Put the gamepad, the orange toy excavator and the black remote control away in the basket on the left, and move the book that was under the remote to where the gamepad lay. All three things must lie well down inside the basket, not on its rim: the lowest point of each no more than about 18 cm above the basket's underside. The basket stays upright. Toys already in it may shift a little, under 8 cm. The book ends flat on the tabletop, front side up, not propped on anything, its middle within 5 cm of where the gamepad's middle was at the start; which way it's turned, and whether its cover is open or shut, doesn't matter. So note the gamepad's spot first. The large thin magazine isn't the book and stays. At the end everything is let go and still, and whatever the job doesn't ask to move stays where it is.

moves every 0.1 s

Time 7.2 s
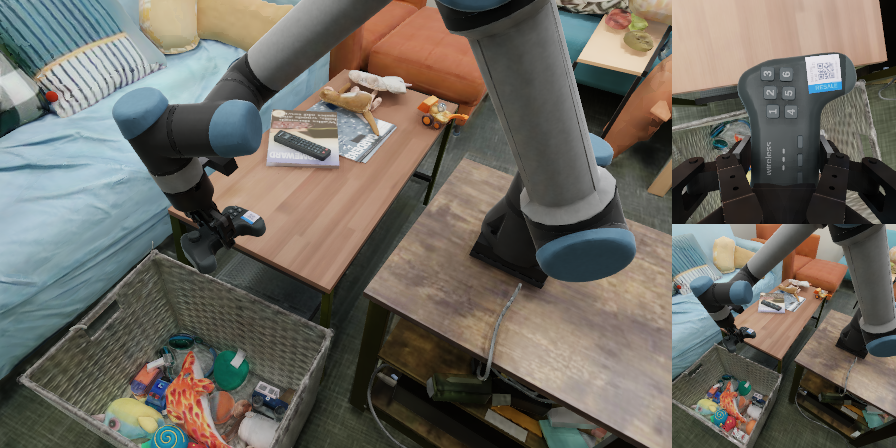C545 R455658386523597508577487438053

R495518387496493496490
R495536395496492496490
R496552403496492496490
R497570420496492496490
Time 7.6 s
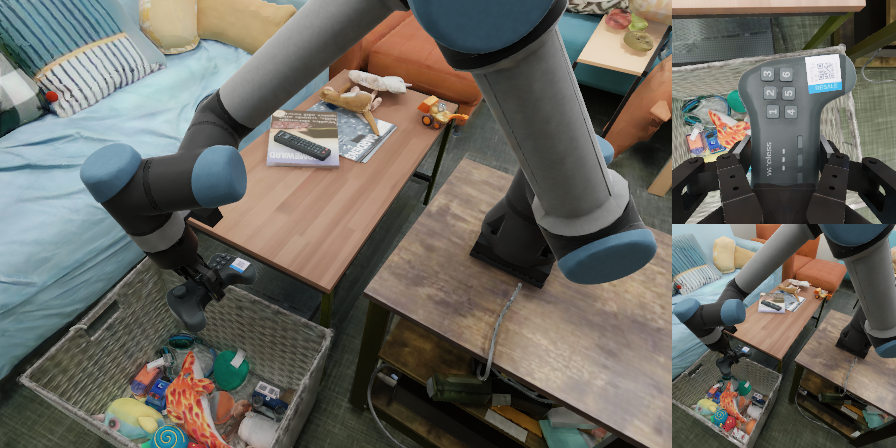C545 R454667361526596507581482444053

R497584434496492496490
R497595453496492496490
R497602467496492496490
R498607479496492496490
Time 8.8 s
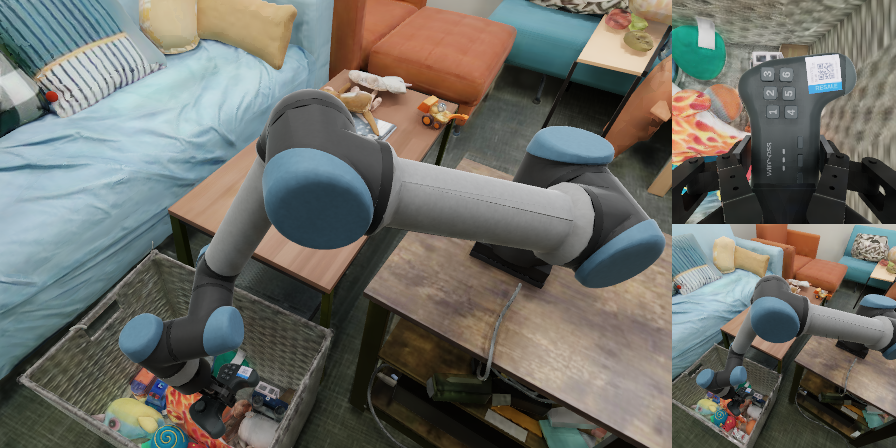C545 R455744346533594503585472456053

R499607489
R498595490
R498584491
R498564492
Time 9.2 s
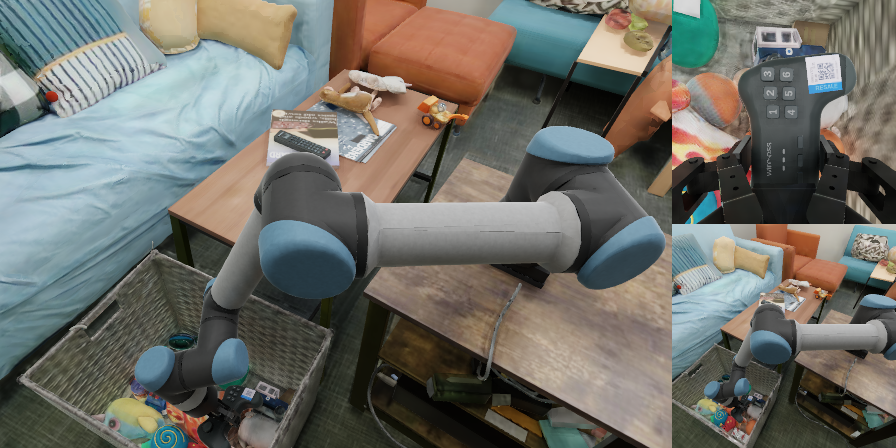C545 R455768344533594503585471457053

R498547493
R497528494
R497515495
R497506496
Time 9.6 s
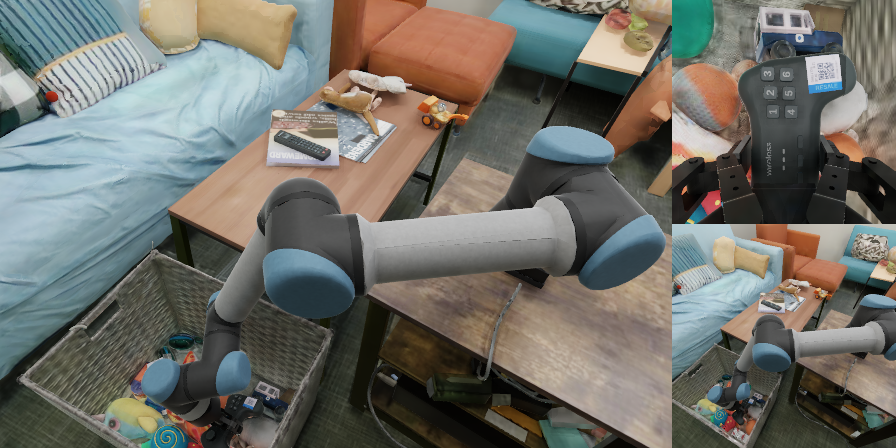C545 R455777343533594503585472457053

R497501496
R497499497
R497498497
R497498498
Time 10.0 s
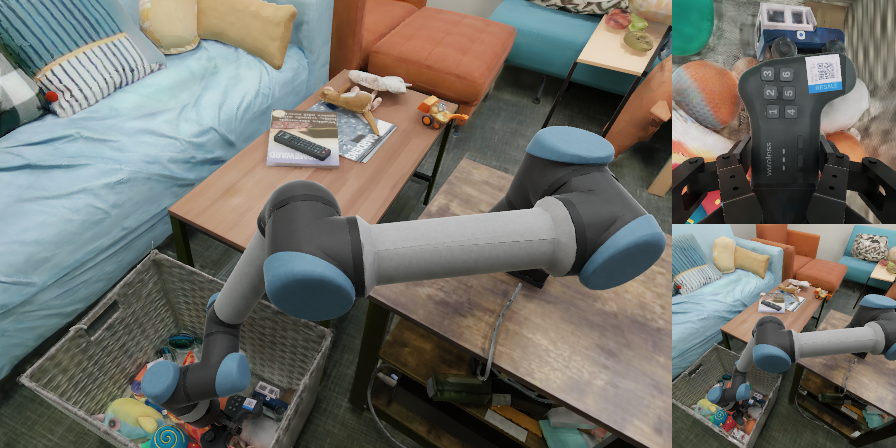C545 R455778343533594503586472457053

R498498498
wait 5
R500500501
R500501501
R500502501
R500503501
R500504501
R500505501
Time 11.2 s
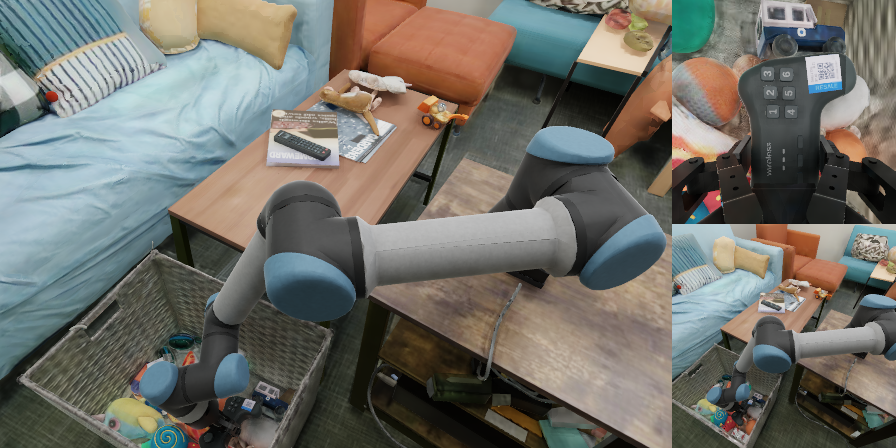C545 R454778342533594503586472457053

R501506501
R501507501
R501507501
R502507501
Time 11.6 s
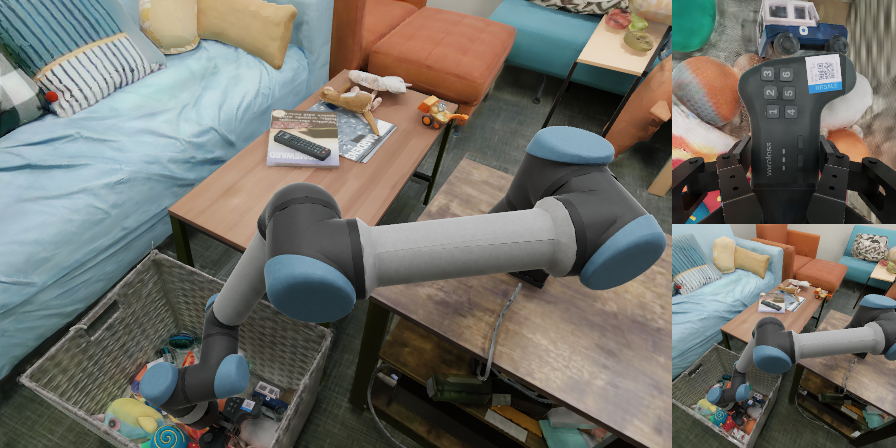C545 R454779342532595503586472457053

R502507501
R502507501
R502507501
R502507501
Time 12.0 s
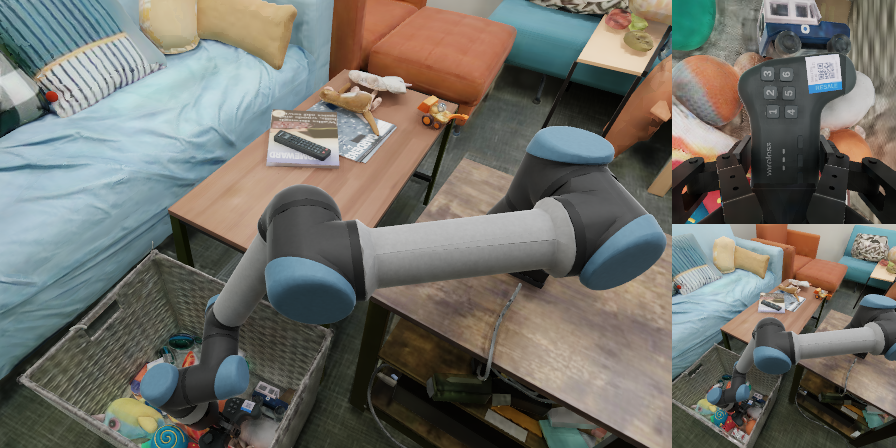C545 R454779342532595503586472457053

R502507501
R502507501
R502507501
R503507501
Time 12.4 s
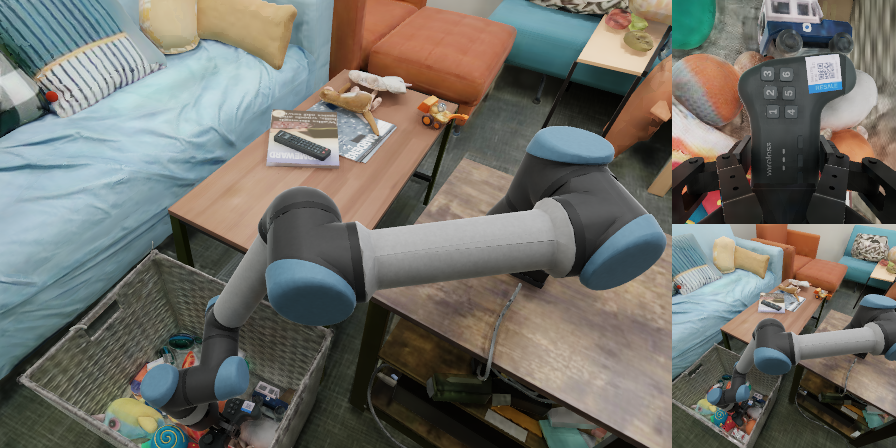C545 R453780342532595503586472457053

R503507501
R500500500
hold
hold
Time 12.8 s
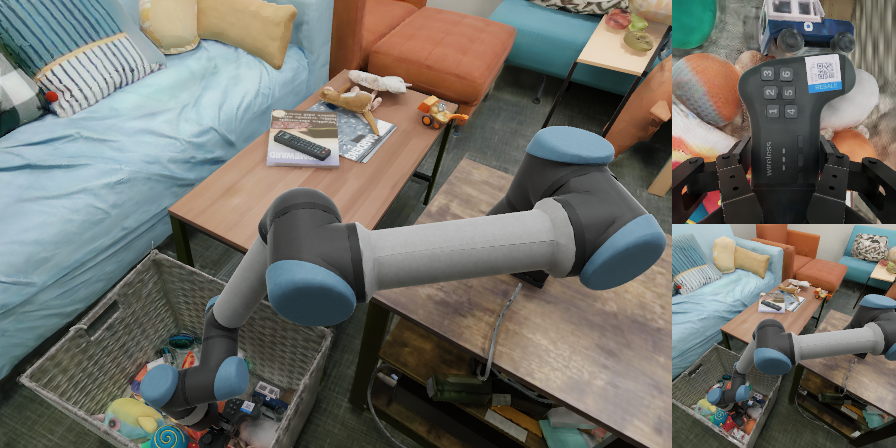C545 R453781342532595503586472457053

hold
R500500500500500500532
R499500500500500500532
R499500500500500501532
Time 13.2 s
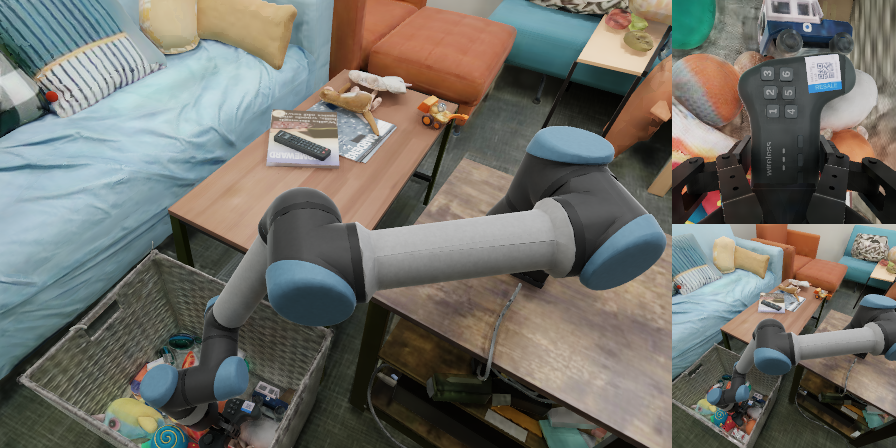C545 R454781342533594503586472457055

R499500500500500501532
R499500500500500501528
R500500500500500500513
hold
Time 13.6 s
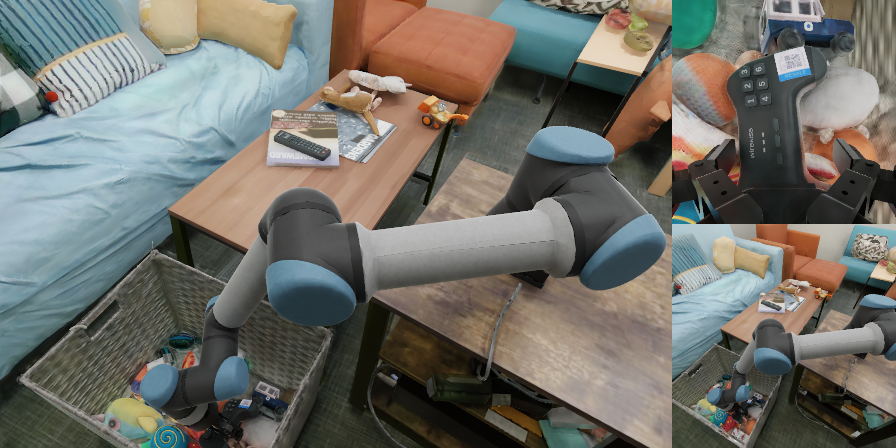C545 R453781342532595503586472457085

hold
hold
R496488500
R492477499
R486453498
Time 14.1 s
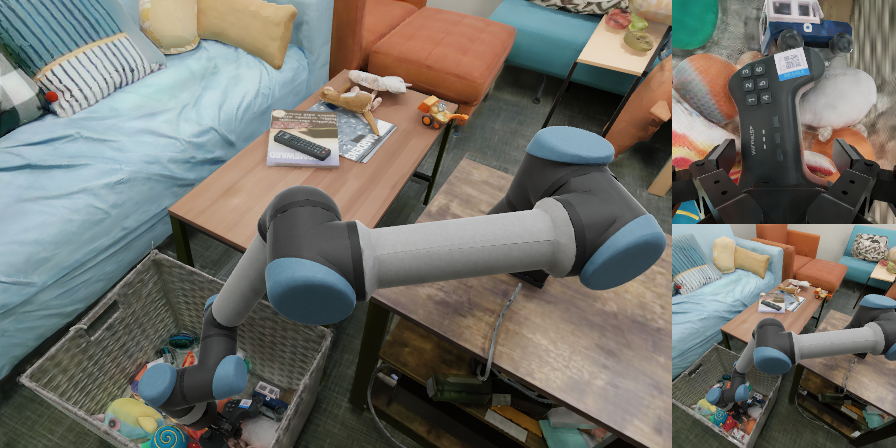C545 R452778342532595503586472457085

R481434498
R484414498
R488400499
R493391499
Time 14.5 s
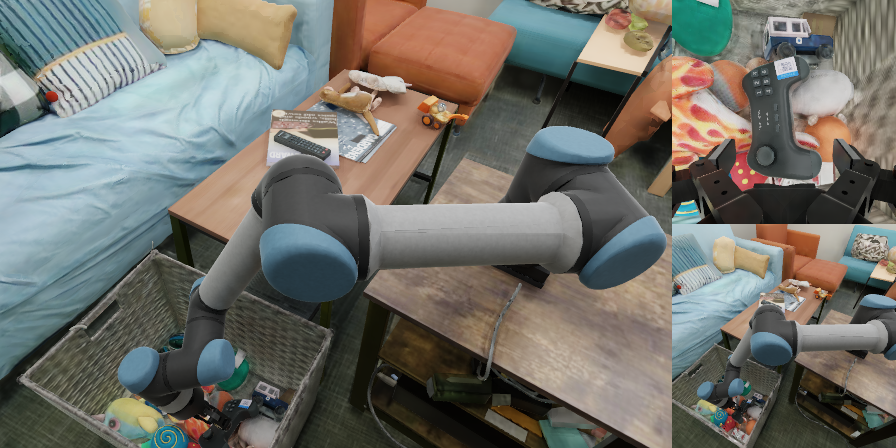C545 R448760342532595503586472457085

R497386500
R500384500499496501500
R502383500499492502500
R502383500498487502500
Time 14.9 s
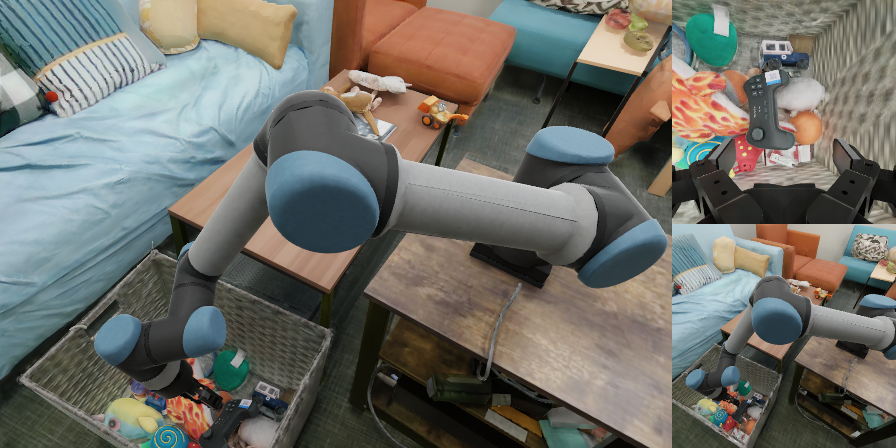C545 R447732342531595503587473459085

R503382500497483503500
R503382501496480503500
R503382501496479503500
R504383506496478503500
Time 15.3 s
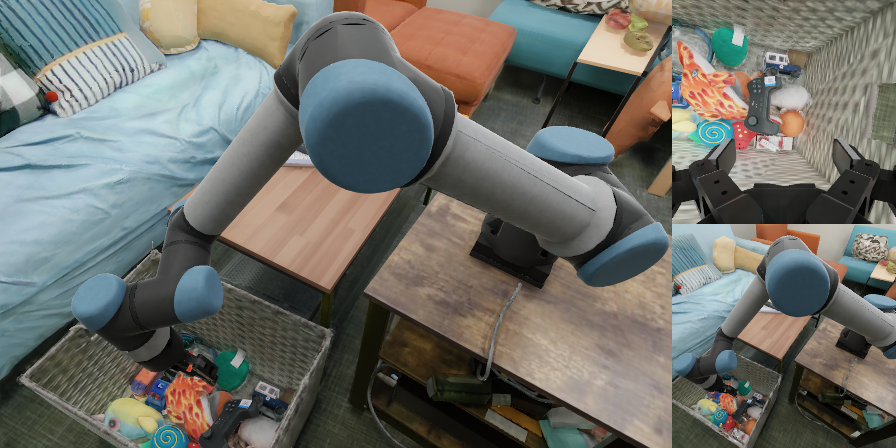C545 R447703342528596505593474473085

R505384511496478503500
R508387522496478503500
R511390533496477503500
R515400551496478503500
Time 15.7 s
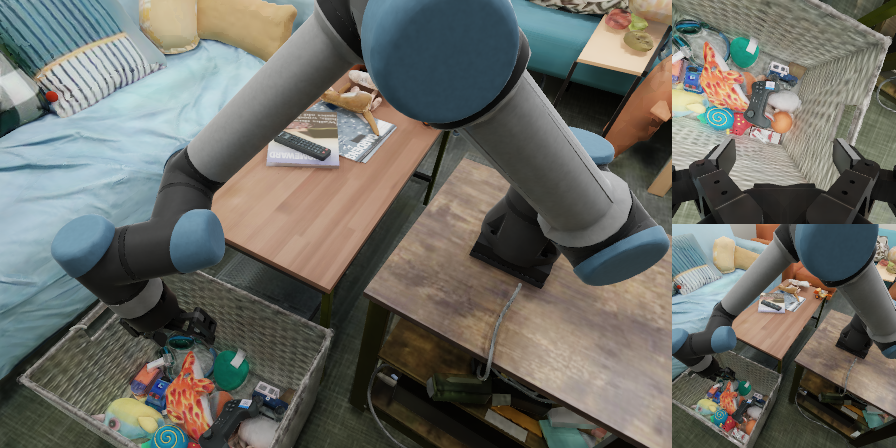C545 R448676346524597507597476492085

R519409565496477503500
R523426581496478503500
R526440593496478503500
R529458602496478503500
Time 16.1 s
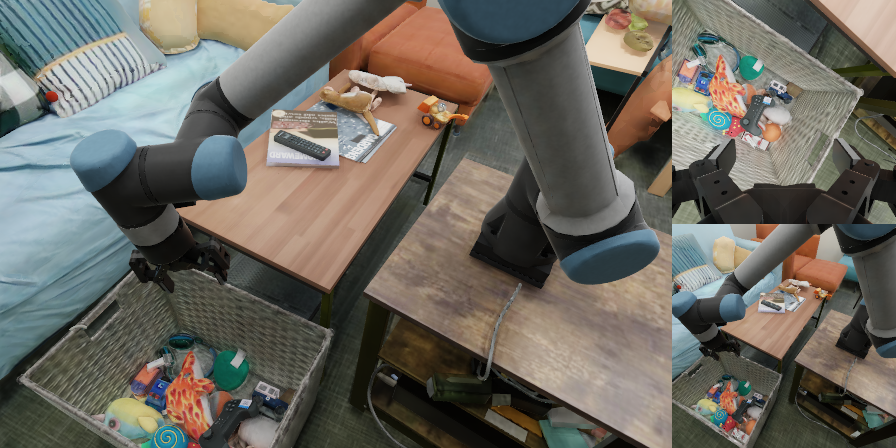C545 R453657364520598508597479511085

R530472608496478504500
R531486611496478504500
R532495613496478504500
R532501614497478503500
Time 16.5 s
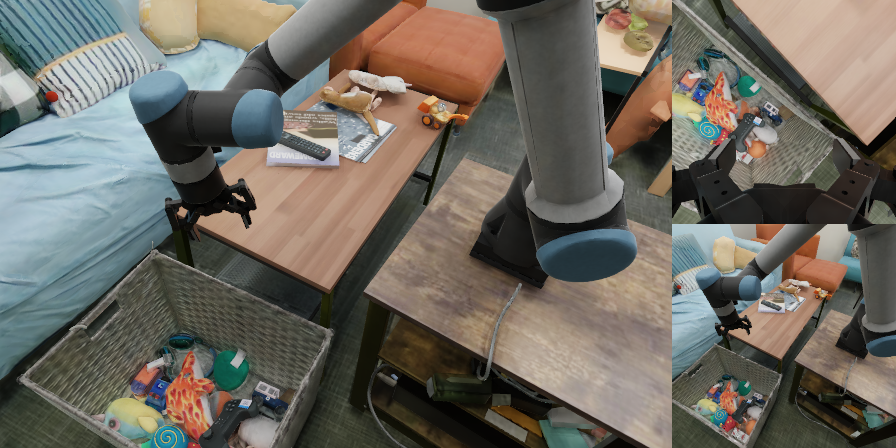C545 R460652390516599507594483529085

R532504614497478503500
R532506614497478503500
R532507614496478503500
R532507614496478504500
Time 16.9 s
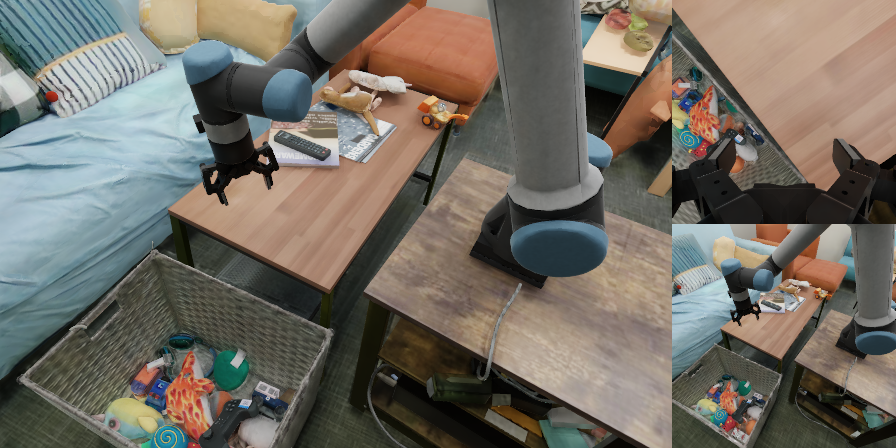C545 R467653417512599507588487546085

R532507614496477504500
R532507614496477504500
R532507614496477504500
R532507614496478503500
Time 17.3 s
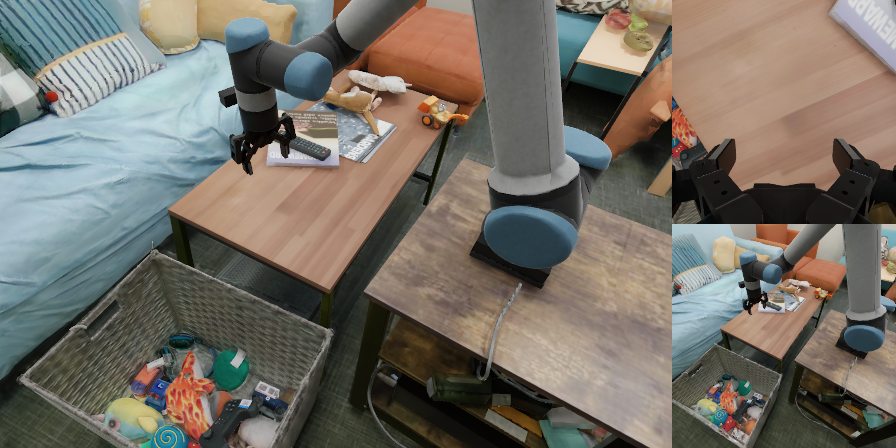C545 R474654444507600505578491562085

R533509614496478503500
R532509615496478503500
R532509615496478503500
R530508608496479503500
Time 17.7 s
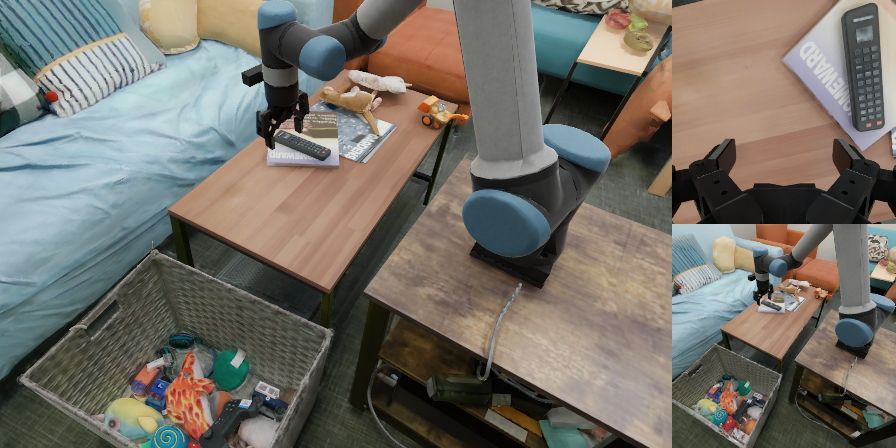C545 R482655471503600503565495576085

R528508601496481503500
R523507583497484503500
R519507567497487502500
R514506548498491501500
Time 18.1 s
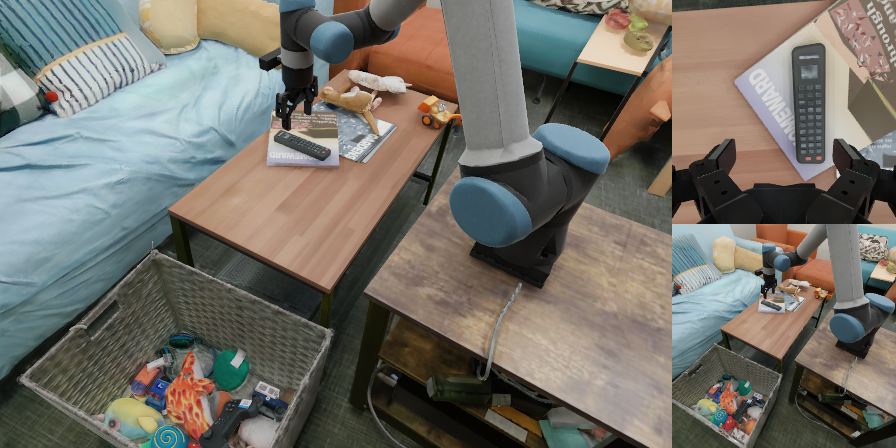C545 R488656492501600501554499584085

R510505534498494501500
R506504521499496500500
R504503512
R502503506
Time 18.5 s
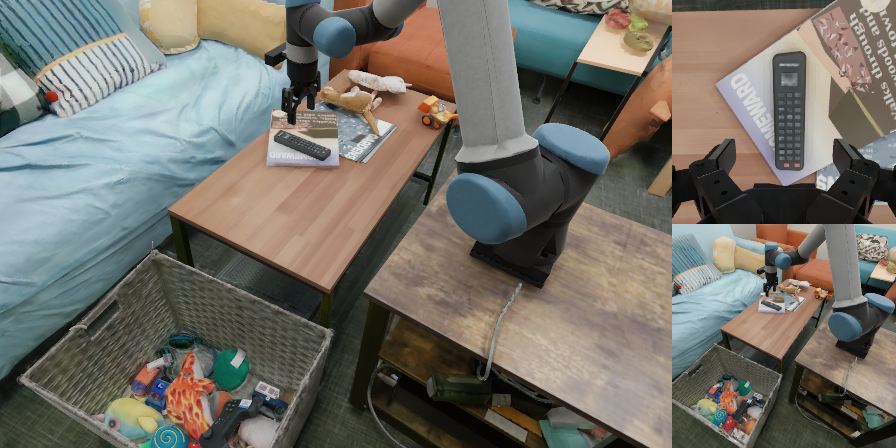C545 R490657498500600500550500586085

R501503503
R501503502
R501503502
R501503502
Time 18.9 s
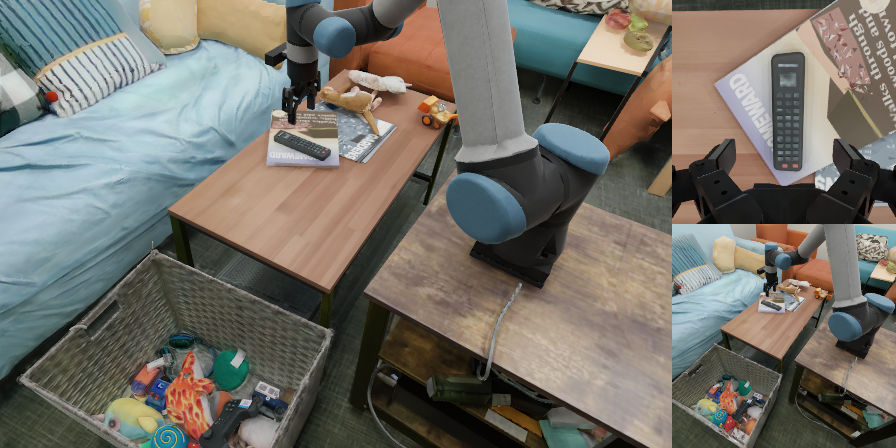C545 R490657499500600500550500587085

R501502501
hold
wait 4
R500511501
R500523502
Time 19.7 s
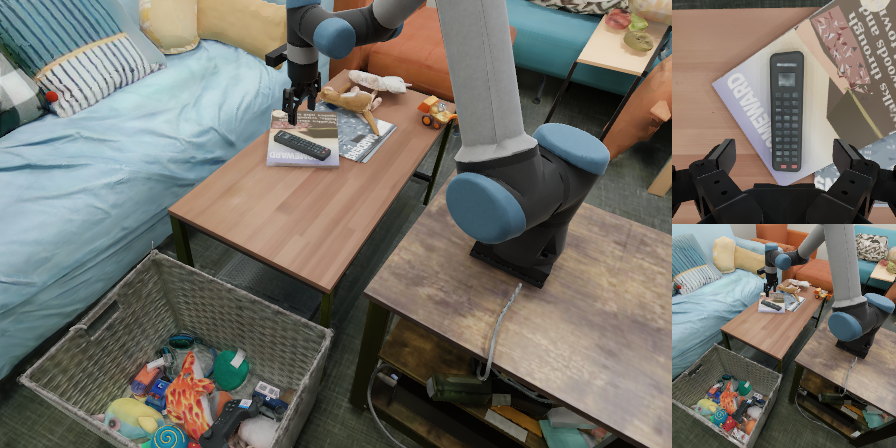C545 R490658499501600500550500587085

R500536503500500500491
R501546504500500500491
R501549503500500500487
R501549502500500500487
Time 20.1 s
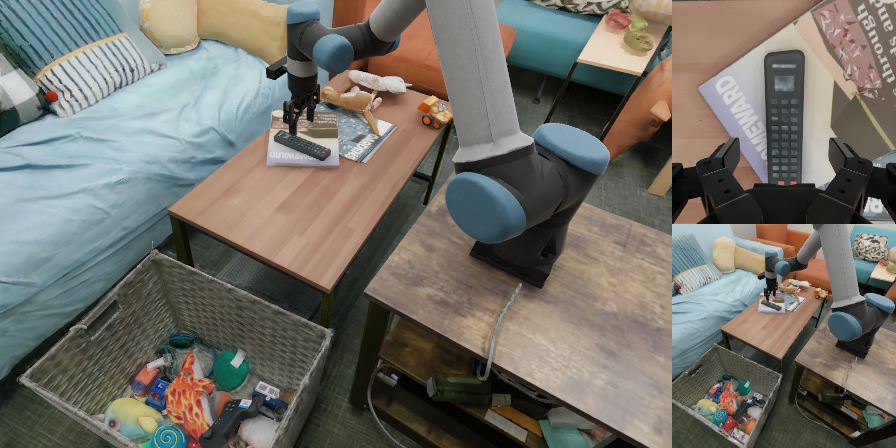C545 R490668500501600500550500587077

R501544501500500500492
R501540500500500500493
R501529499
R500519499
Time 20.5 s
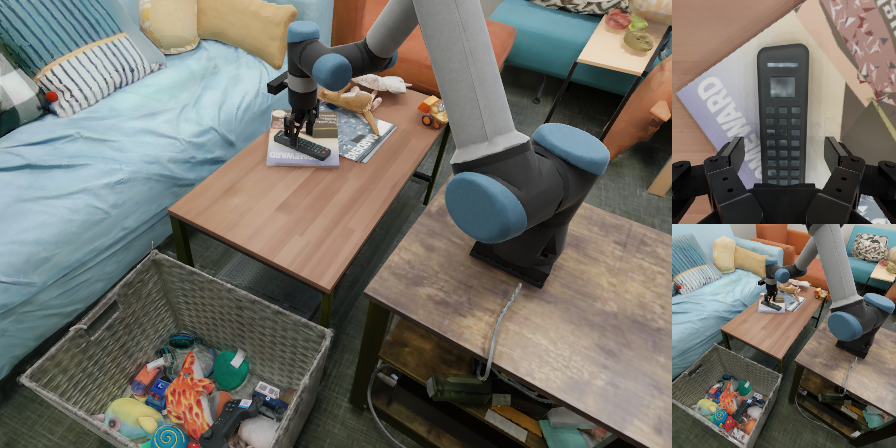C545 R490677500501600500550500587069

R500510500500500501460
R500504500500500500460
R500501500500500500460
R500500499500500500460
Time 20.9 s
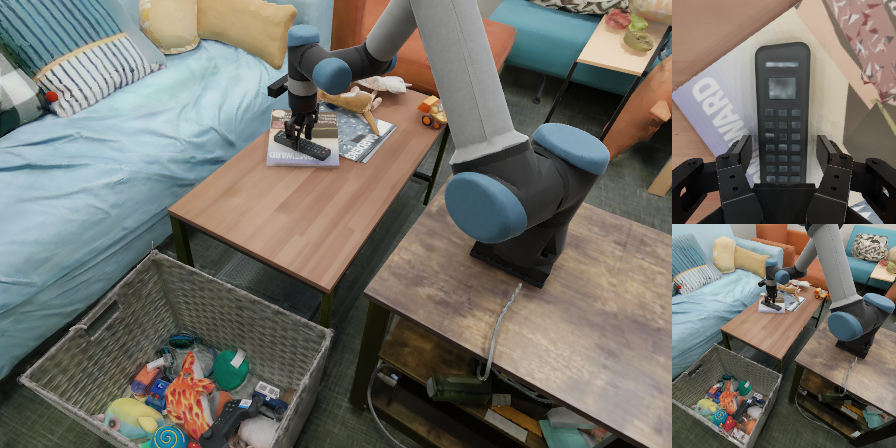C545 R490679500500600500550500587050

R500500499500500500460
R500500499500500500460
R500500499500500500460
R500500499500500500460
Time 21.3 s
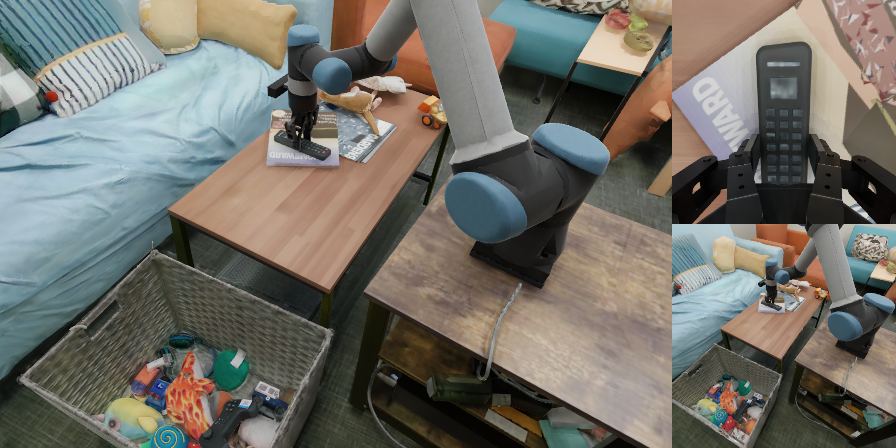C545 R490679500500600500550500587042

R500487500500500500460
R500475500
R495453491500504501490
R490435483501507502490
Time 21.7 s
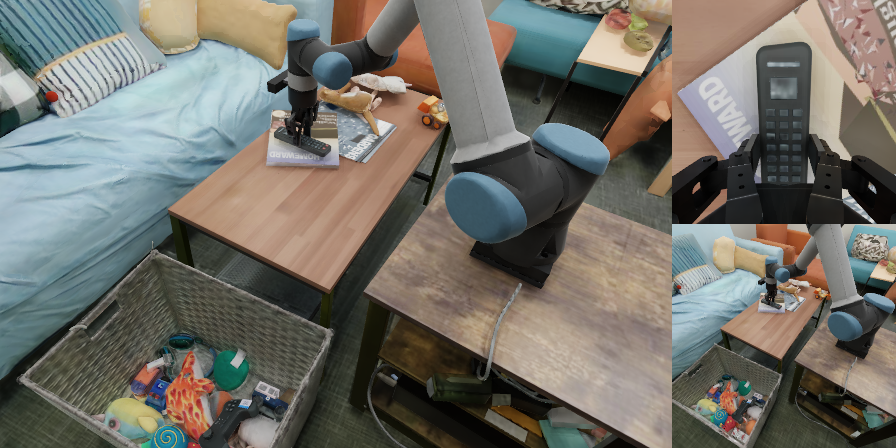C545 R490674500500600500551500586042

R478436459501511502490
R466443438501514503490
R456460420501515503490
R449474407501516503490
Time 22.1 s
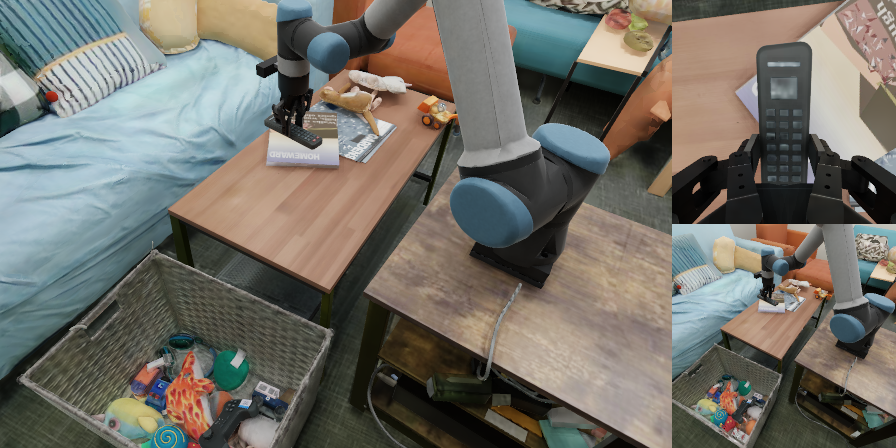C545 R483660488499600501559500580042

R446485401501516504490
R444492397501517504490
R443495396501517504490
R443496395501517504490
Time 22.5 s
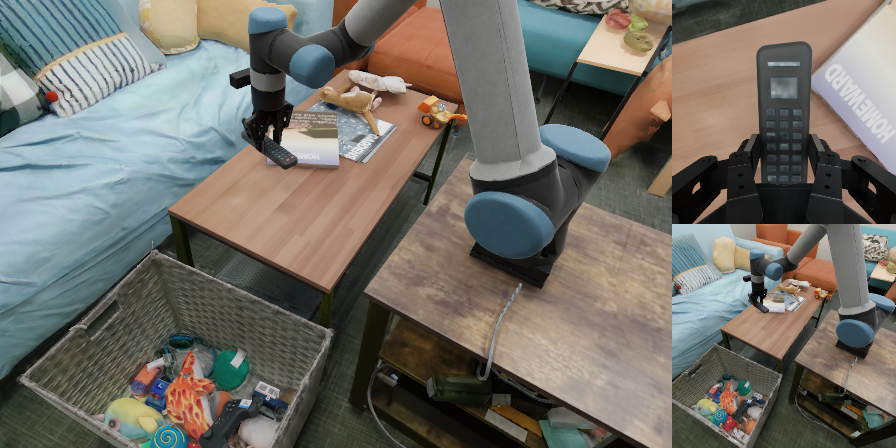C545 R469658464496600502570501571042

R442497395502517504490
R443497395502517504490
R443498395502517504490
R442498395501517504490
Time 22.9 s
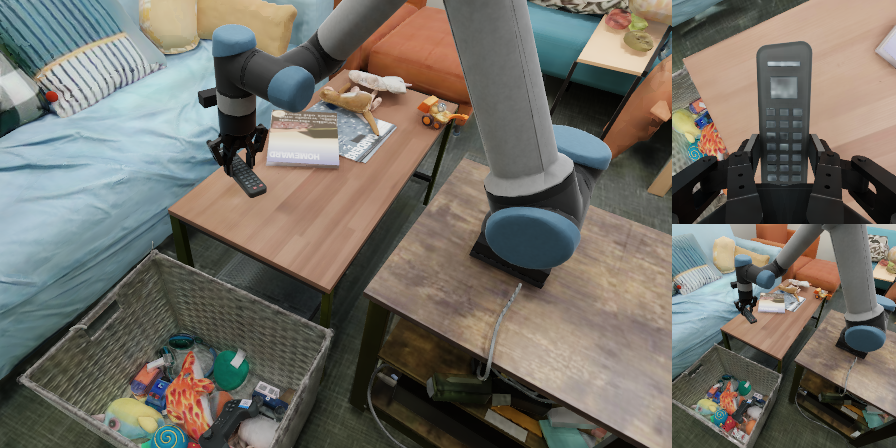C545 R455658439494600504579503561042

R442499395501517504490
R441499395501517504490
R442499395501517503490
R442499395501517503490
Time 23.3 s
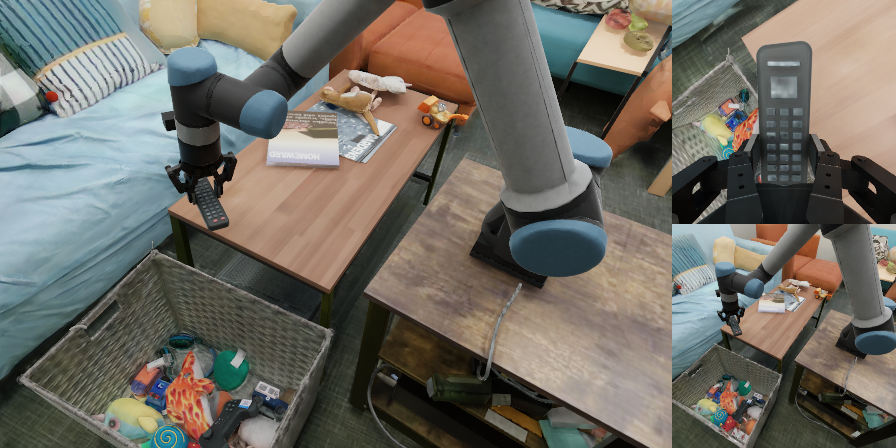C545 R441658415491599506587505549042

R442500395501517503490
R442500395501517503490
R442507395501517504490
R443513396501517504490
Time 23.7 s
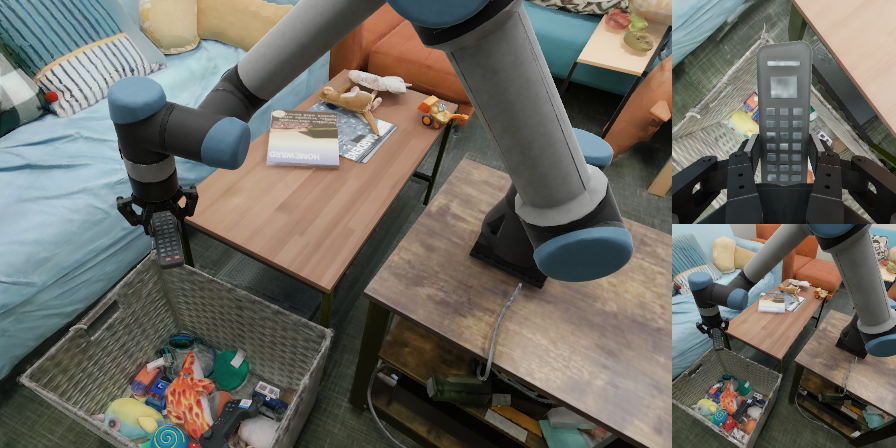C545 R427658390490599508593506536042

R446529401502517504490
R448543405502517504490
R455563418501517503490
R462579429501517503490
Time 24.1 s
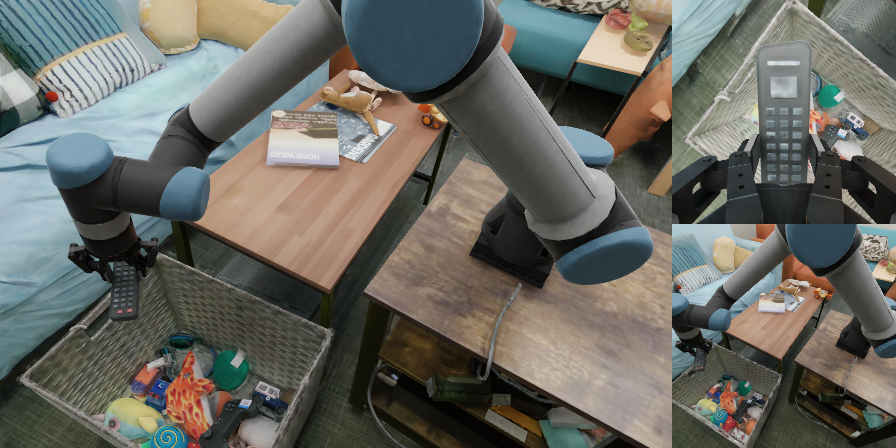C545 R415668368488599511597509522042

R472594447501517503490
R479604461501517504490
R487611476501517504490
R492615486501517504490
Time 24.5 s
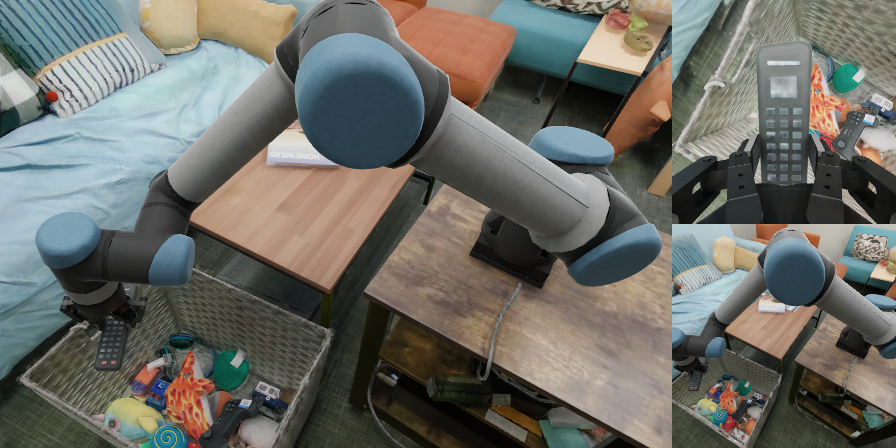C545 R409691358488598514599511508042

R495617492501516504490
R497618495501515503490
R496618496501511502490
R495618496501507502490
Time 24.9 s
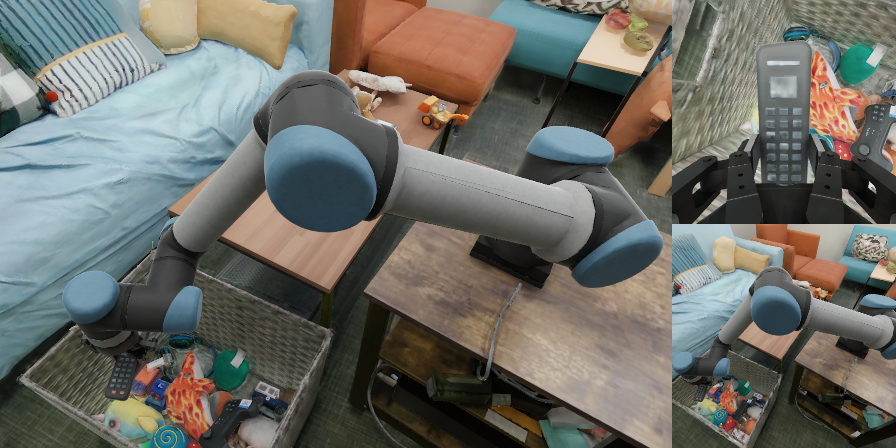C545 R408720356487598516599514496042

R494618496501504501490
R493618496
R493616496
R493615496
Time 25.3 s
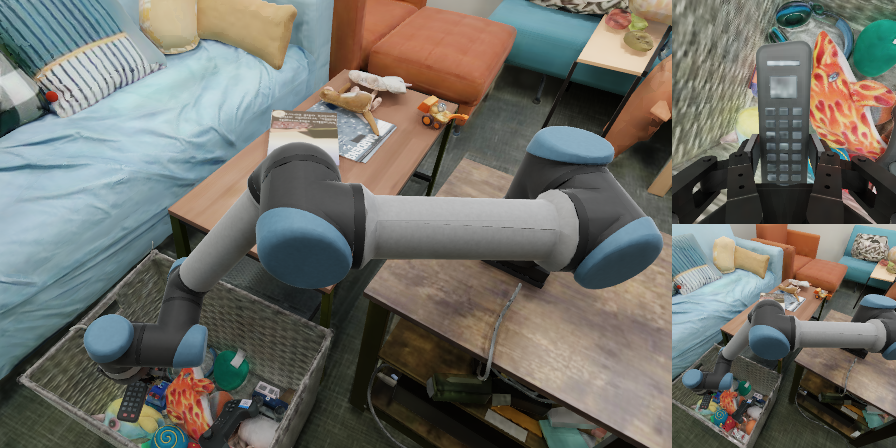C545 R406748356487598517599514494042

R494603496
R495592496
R497571497
R498553497
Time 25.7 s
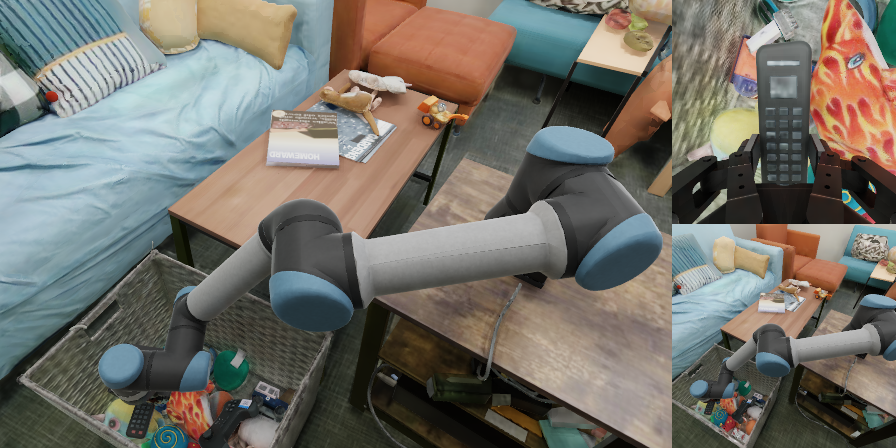C545 R404770355487598517599514494042

R499534498
R500520498
R500510498
R500505499
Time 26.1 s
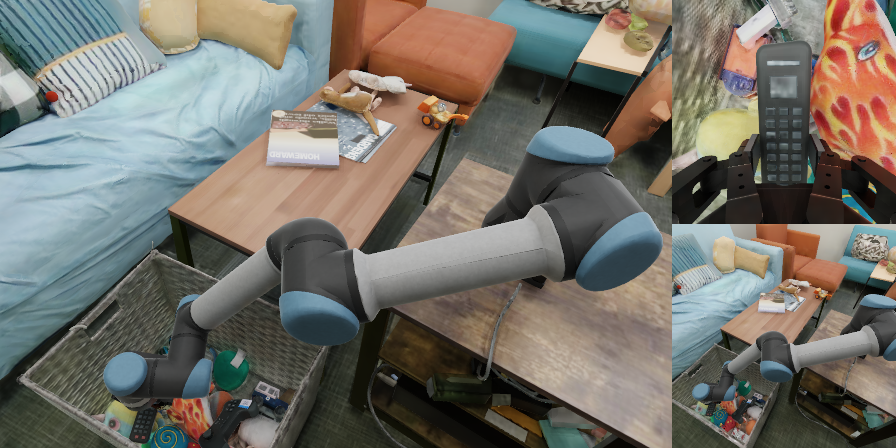C545 R404777355487598517599514494042

R500502499
hold
hold
hold
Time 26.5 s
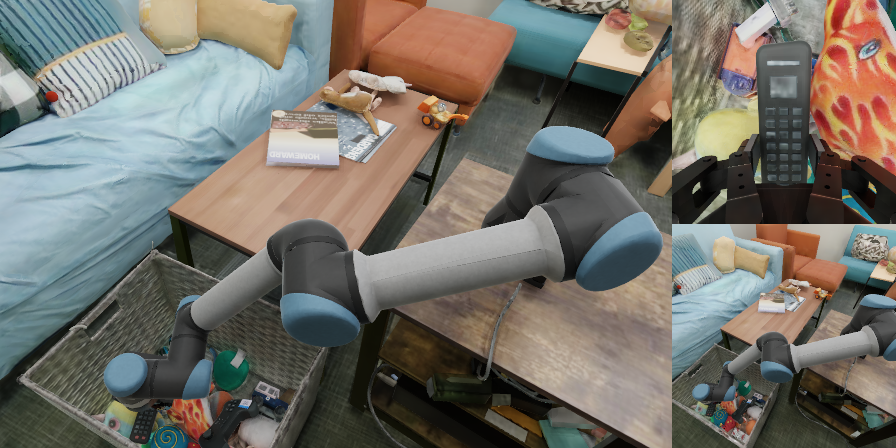C545 R404777355487598517599514494042

hold
R500501499
R500502500
R500503500
R500503500
R500504500
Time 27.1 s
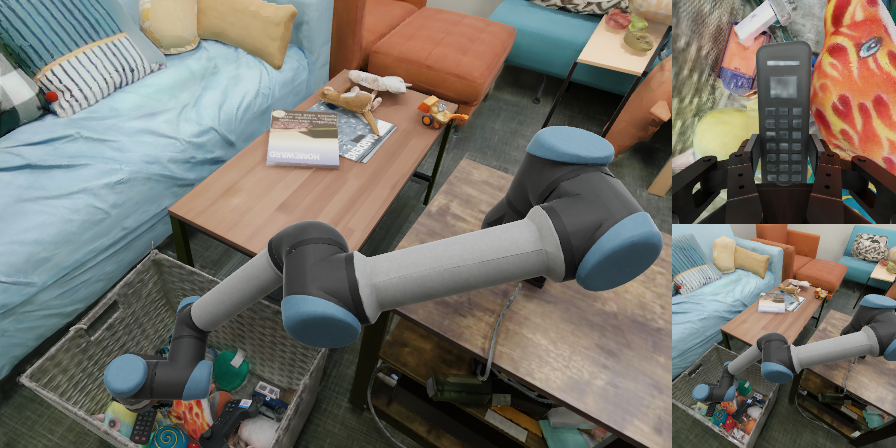C545 R404778355487598517599514494042

R500504500
R500504500
R500504500
R500504500
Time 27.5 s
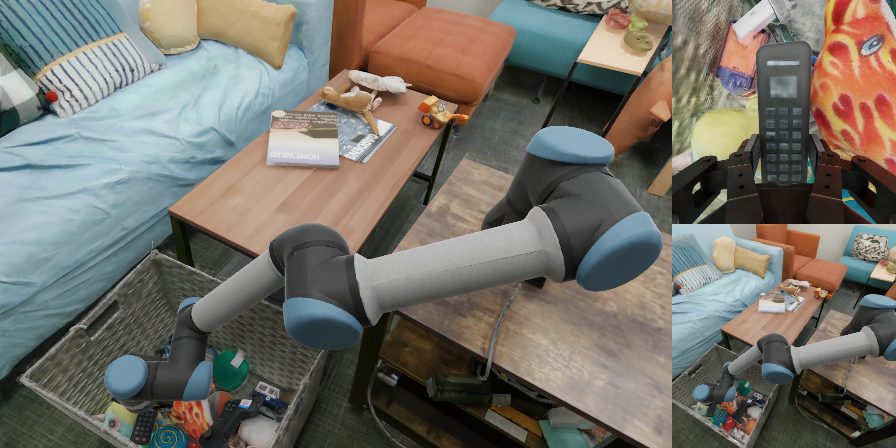C545 R404779355487598517599514494042

R500504501
R500504501
R500504501
R500504501
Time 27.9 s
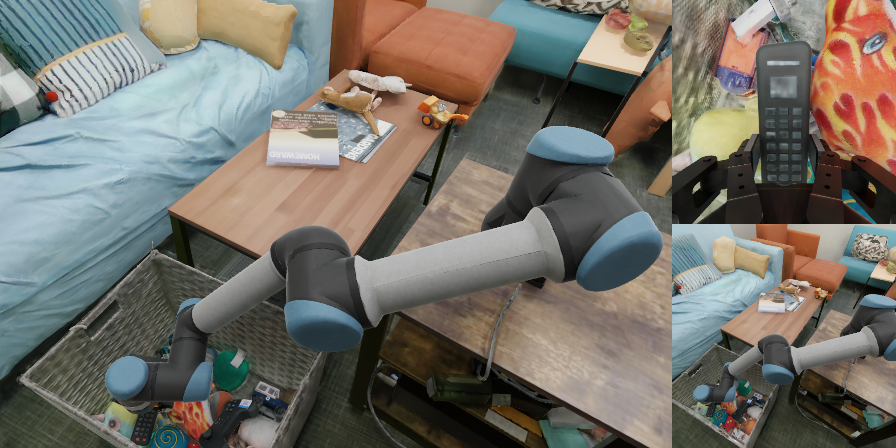C545 R404779355487598517599515494042

R500500500
hold
hold
R501498500
R500497500
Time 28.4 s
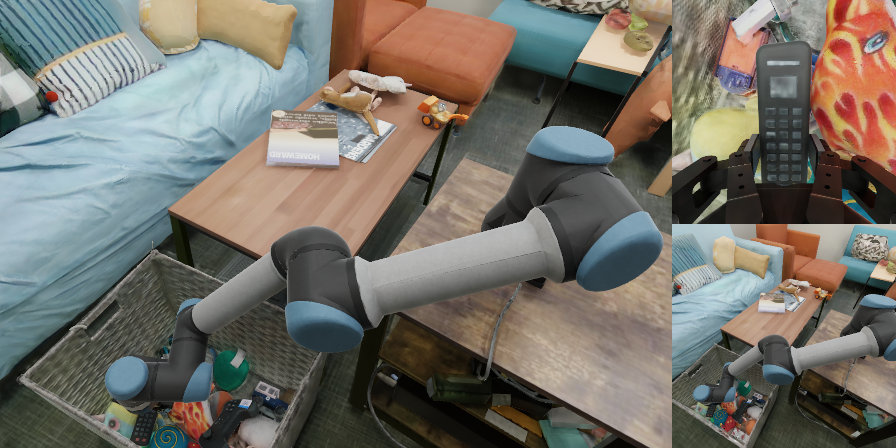C545 R404780354487598517599515494042

R500496500
R500496500
R499496500
R498496501500500500516
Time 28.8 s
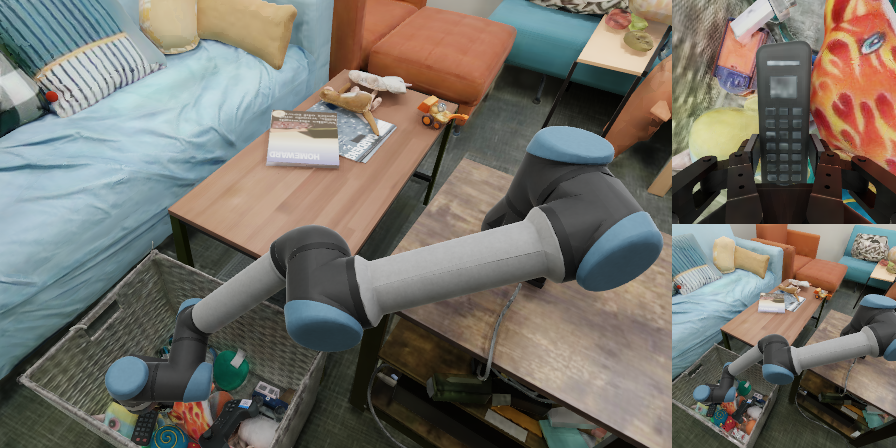C545 R404779354487598517599514494042

R496496502500500500516
R496496502500500500516
R496496502500500501516
R496496501500500501515
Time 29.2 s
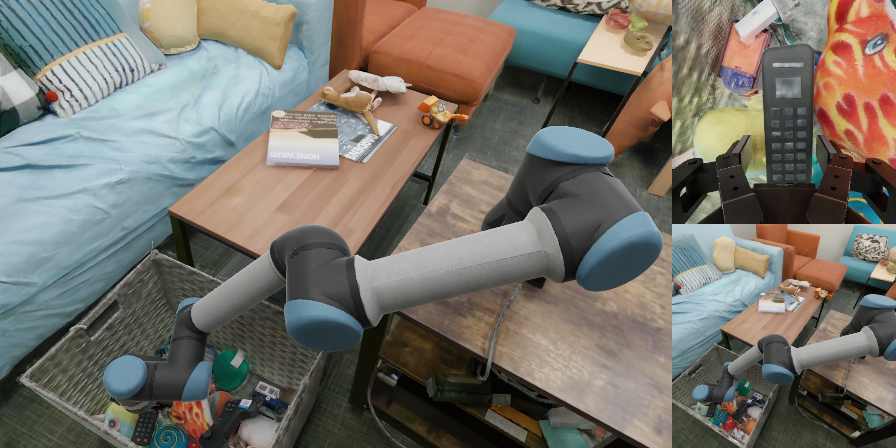C545 R403779355487598517599515494057

R499498501
hold
hold
hold
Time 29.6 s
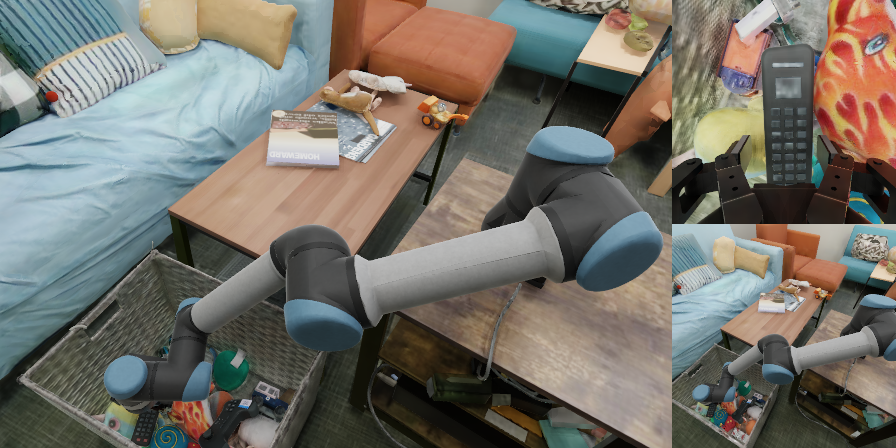C545 R403779355486598517599515494058

hold
hold
hold
hold
